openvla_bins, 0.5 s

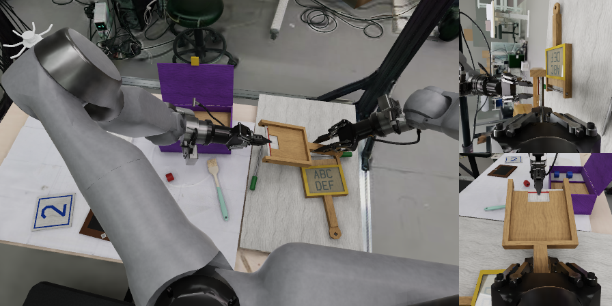R 249 -17 887, -78 32 54, -4 -88 46, 22. L 111 -31 848, 94 12 32, -34 45 82, 4. Camera 872, 0 -47 -88

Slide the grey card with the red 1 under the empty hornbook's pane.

128 128 128 128 128 128 1 133 129 130 128 128 128 0
